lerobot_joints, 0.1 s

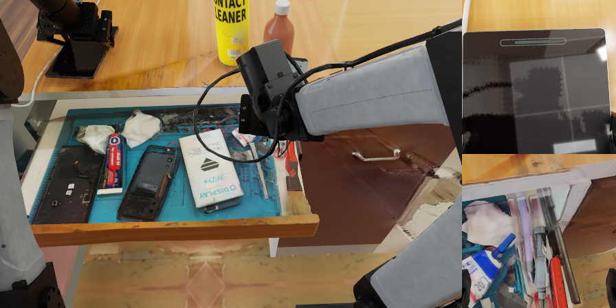R joints 26 88 40 -5 26 28, 354 -127 81, 69 -15 -70, -20 -98 2, 98. L joints 6 132 121 -52 5 10, 557 267 127, 46 -3 -89, -9 -100 -1, 95. Camera -92 -30 545, 62 0 -79, -3 -100 -2
{"right_j1.pos": 26.5, "right_j2.pos": 87.5, "right_j3.pos": 40.5, "right_j4.pos": -4.9, "right_j5.pos": 26.4, "right_j6.pos": 28.4, "right_grip.pos": 100, "left_j1.pos": 6.2, "left_j2.pos": 132.0, "left_j3.pos": 121.1, "left_j4.pos": -52.2, "left_j5.pos": 4.8, "left_j6.pos": 10.5, "left_grip.pos": 97}

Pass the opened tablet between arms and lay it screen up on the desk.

{"right_j1.pos": 26.5, "right_j2.pos": 87.6, "right_j3.pos": 40.6, "right_j4.pos": -5.0, "right_j5.pos": 26.3, "right_j6.pos": 28.8, "right_grip.pos": 100, "left_j1.pos": 6.3, "left_j2.pos": 131.9, "left_j3.pos": 121.3, "left_j4.pos": -52.5, "left_j5.pos": 4.6, "left_j6.pos": 10.3, "left_grip.pos": 55}
